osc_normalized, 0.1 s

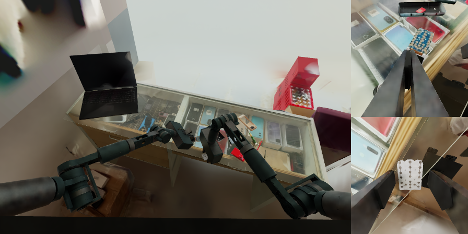R 504 -149 12, 0 0 -100, -95 -30 0, 51. L 612 -71 23, 32 -62 -71, -89 -46 0, 0. Base. Camera 108 2 832, 63 2 -78, 1 -100 -1

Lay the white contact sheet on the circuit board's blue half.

[0.000, 0.003, 0.004, 0.003, -0.001, 0.001, -0.24, 0.000, 0.000, 0.000, 0.000, 0.000, 0.000, 1.00, 0.000, 0.000, 0.000]
